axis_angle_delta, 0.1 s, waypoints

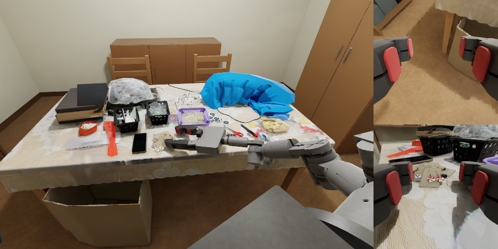R 826 -382 33, 80 56 -22, 57 -82 0, 106. L 692 445 3, 72 5 -69, 2 -100 -5, 106. Base. Head -32 36. Camera 123 -30 682, 68 -43 -59, -53 -85 1

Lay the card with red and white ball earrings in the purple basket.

right position: 0.0 0.0 -0.2; rotation: -0.12 0.04 0.99 0.5
left position: 0.0 0.0 0.0; rotation: -0.88 0.37 -0.30 0.4
base: -0.1 0.0 -0.1
